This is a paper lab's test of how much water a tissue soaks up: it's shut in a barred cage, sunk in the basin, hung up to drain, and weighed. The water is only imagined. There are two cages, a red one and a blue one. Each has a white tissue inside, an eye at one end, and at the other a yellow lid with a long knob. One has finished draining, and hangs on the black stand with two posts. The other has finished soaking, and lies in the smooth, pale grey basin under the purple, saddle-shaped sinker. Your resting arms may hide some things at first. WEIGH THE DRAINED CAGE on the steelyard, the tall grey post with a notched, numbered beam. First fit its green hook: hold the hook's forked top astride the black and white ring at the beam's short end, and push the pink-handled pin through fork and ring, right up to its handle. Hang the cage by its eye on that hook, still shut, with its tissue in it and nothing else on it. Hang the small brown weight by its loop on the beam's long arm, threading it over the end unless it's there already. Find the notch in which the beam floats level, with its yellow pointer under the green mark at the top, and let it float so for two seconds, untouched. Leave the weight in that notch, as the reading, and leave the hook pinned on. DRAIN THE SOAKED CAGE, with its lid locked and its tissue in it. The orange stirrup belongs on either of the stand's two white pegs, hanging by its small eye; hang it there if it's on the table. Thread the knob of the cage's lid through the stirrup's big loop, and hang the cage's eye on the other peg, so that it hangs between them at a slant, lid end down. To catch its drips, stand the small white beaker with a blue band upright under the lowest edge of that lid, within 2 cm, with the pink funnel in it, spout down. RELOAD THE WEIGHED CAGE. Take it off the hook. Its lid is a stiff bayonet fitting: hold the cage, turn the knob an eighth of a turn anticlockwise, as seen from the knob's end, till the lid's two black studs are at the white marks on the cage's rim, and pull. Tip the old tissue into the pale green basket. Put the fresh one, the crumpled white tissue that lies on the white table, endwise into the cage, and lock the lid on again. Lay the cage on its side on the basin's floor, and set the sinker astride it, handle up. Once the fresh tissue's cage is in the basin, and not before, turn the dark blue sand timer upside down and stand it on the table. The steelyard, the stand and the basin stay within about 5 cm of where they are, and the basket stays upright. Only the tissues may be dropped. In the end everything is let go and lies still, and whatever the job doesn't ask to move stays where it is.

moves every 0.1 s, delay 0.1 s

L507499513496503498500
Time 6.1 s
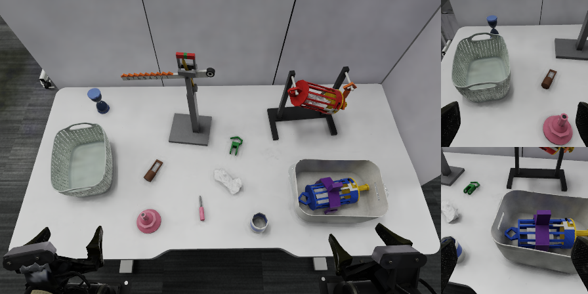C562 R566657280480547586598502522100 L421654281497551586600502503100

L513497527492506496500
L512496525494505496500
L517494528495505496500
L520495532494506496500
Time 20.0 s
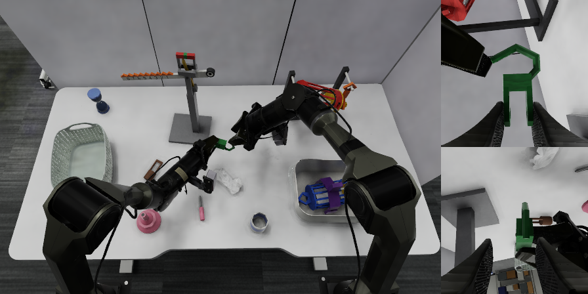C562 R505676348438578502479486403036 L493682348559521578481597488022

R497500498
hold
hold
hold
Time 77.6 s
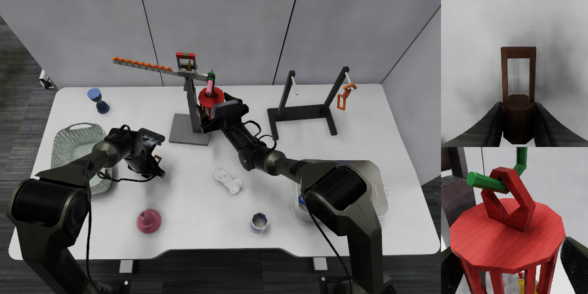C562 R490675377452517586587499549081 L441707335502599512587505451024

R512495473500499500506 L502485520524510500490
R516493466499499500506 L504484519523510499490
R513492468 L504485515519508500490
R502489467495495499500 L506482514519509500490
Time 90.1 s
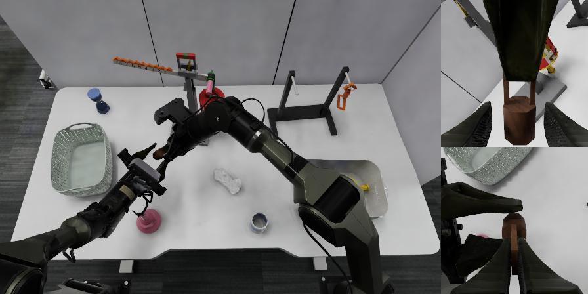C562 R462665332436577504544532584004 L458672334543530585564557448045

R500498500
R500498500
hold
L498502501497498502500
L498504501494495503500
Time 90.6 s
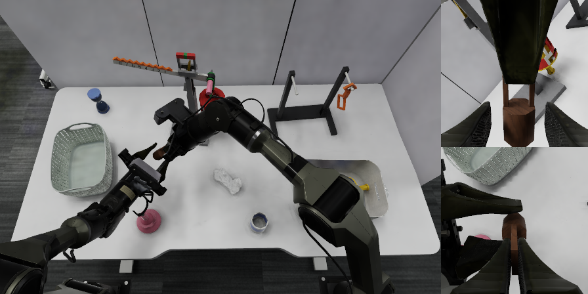C562 R462665332436577504544532584004 L458672334543531585564556448045

L498504501494496503500
L497504501496497502500
R500499499486517502496 L498502501
R500499500471534503496
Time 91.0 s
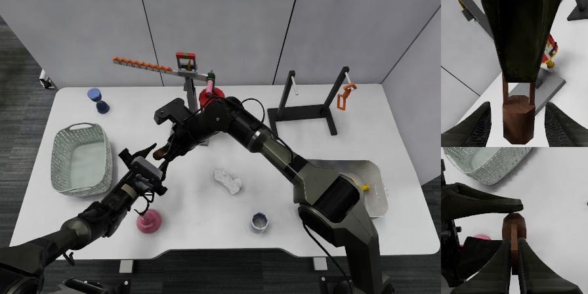C562 R462665332436577504546534582004 L457673334540534585565555448045

R500499500459547504496
R501499499455551505496
R501499499455551505496
R501500498455551505496
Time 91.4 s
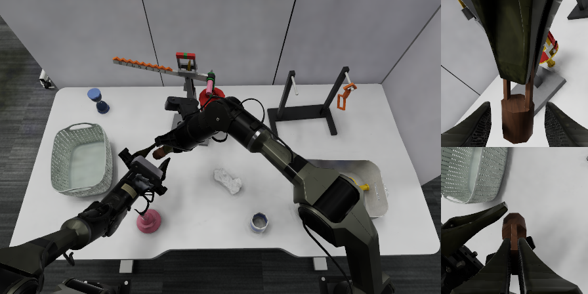C562 R462665333437577505577562514004 L457673335539535585564556447045

R501499498454552505496
R501500498454552505496
R501499497469535504496
R500499497484518502496
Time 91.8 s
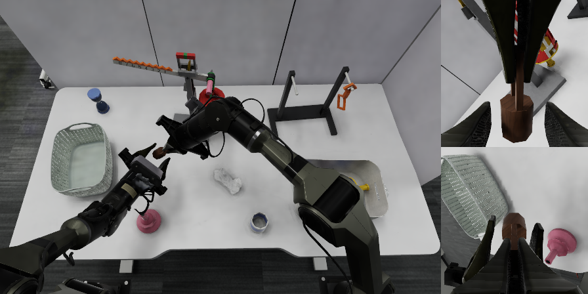C562 R462665333437577505566558452004 L457673335539535585564556447045

R500499497494506501496
R501500497
R501500498
R501500497
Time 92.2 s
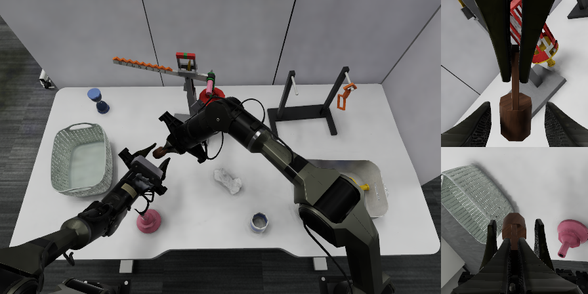C562 R462665333437577506564556447004 L457673335539535585564556447045

R500500497
R500499498
hold
hold
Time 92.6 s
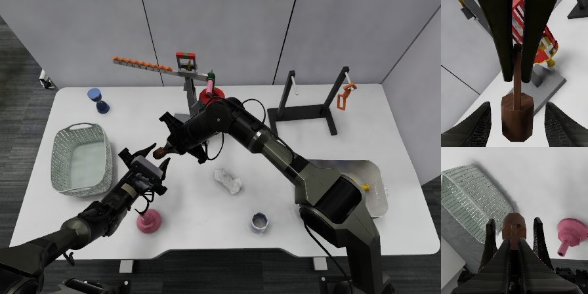C562 R462665333436577505563556446004 L457673335539535585564556447045

hold
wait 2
L500500500500500500460
L500500500500500500460
L500500500500500500470
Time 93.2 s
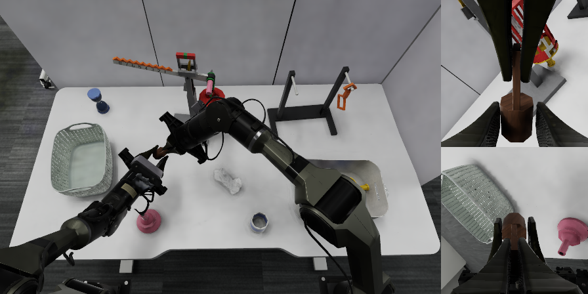C562 R462665333436577505563556446004 L457673335539535585565556448024

L501501500500500500475
L500501500500500500475
L500501500500500500475
hold
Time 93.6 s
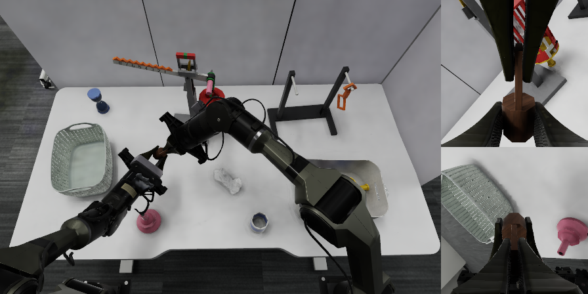C562 R462665333436577505563556446004 L457673335539535585565556448024

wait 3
R500500500500500500526
R500500500500500500526
R500500500500500500517
hold
hold
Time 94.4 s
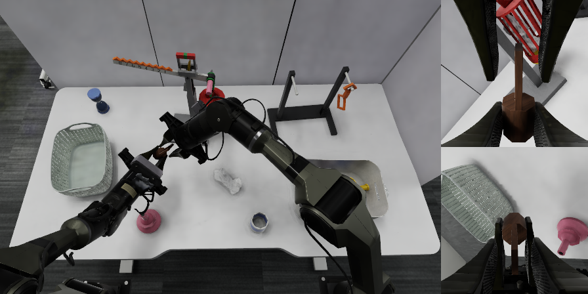C562 R462665333436577505563556446029 L457673335539535585565556448024

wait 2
R510489499
R519479499
R529473500506496501500
R535474502511492502500
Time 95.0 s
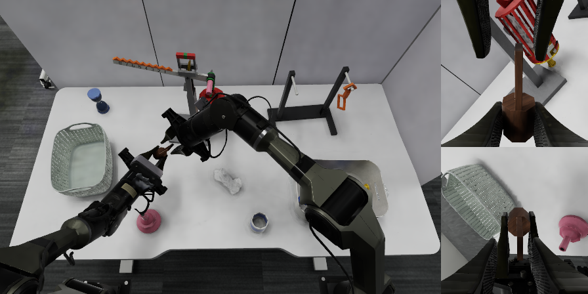C562 R467658333435575507562558447029 L457673335539535585565556448024

R526485501510492501500
R524489503513492502500 L492496510501498495490
R525490506516492502500 L483492521502496491490
R526491505518491502500 L477486530502494487490
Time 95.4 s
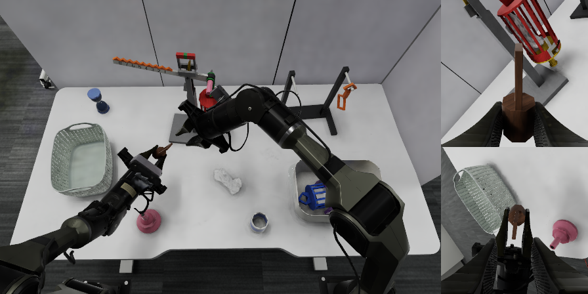C562 R477651334431572512564568464029 L453673338538533587569552450024

R525490506518492502500 L476482533503494486490
R523492505517493501500 L476482534503494486490
R522494504516494500500 L475483534503493486490
R522495504516495500500 L475484534503493485490
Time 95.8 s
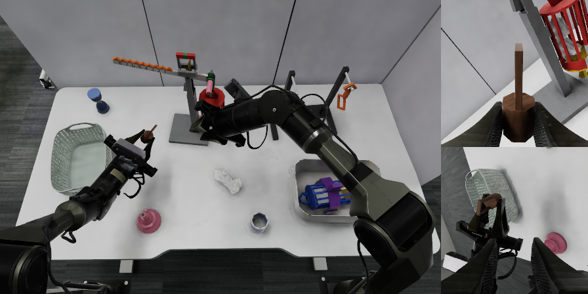C562 R484647336429567519564574480029 L446669348535526590579544457024

R523495504516495499500 L475484533504493485490
R524496503517496499500 L474483533504494486490
R524496502517496498500 L474483534503494486490
R524497502517496498500 L474483534503494486490
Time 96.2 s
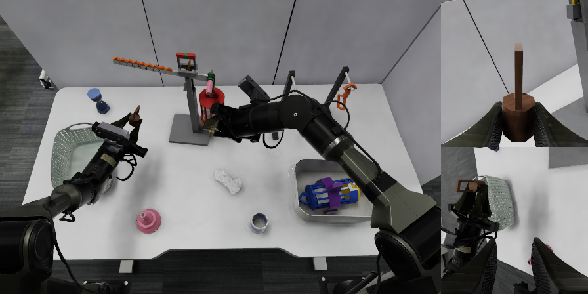C562 R492645336427563527565576497029 L437664359530517594588532466024

R524498501516497497500 L474483533503493486490
R525500501516497496500 L473483533503493486490
R525500501516497496500 L473483533503493486490
R525501500516498495500 L474477532502492486490
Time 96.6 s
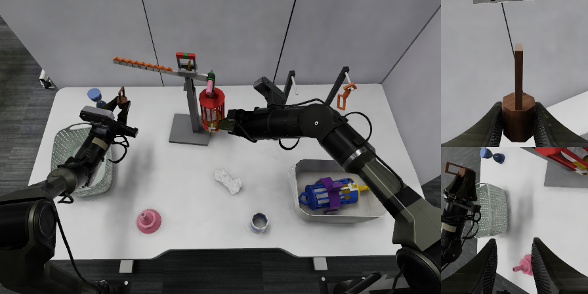C562 R501643336428560535567574512029 L429660371524511596595519474024

R525502499516498495500 L476471530501492486490
R525502499516498494500 L477468528500491487490
R528504498517499493500 L483466524498491489490
R531505497519499491500 L489463520497491490490
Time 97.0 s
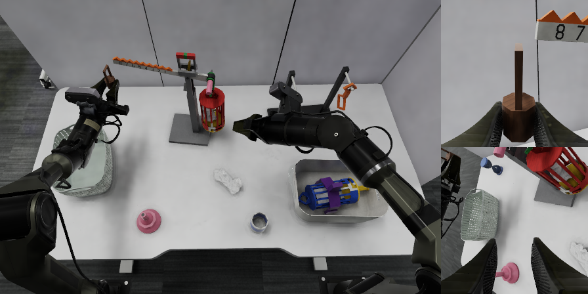C562 R509643335430556544570567526029 L422651380517506598598507482024

R525505498515499492500 L493469514497492492490
R528507497516500491500 L508478505499495495490
R532508495517500489500 L519487499500498497490
R537512493519501486500 L516492498
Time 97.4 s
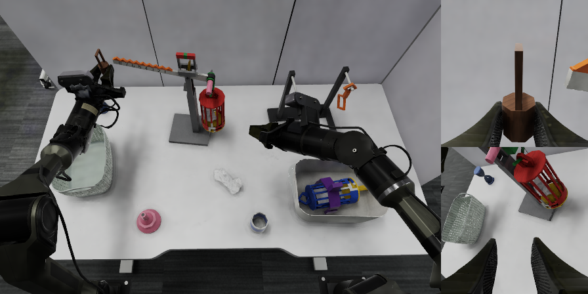C562 R519644334434552554575554538029 L423646384512508599599499489024

R539513492519501485500 L508493498
R539515490519501484500 L501493497
R538516490518501483500 L499494497
R526512493512501488500 L499494497
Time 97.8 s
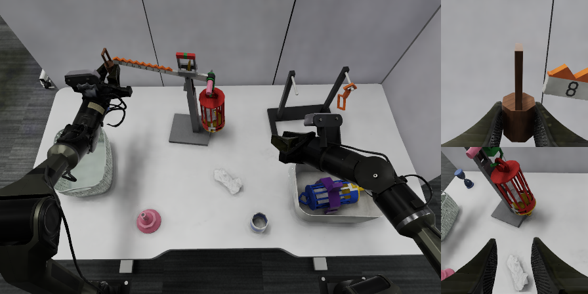C562 R532648330443549566582532547029 L425646384512508599599499488024

R522512494509501488500 L499494497
R521512493508502489500 L500495498
R521513493508502489500 L500497499
R518513494506501490500
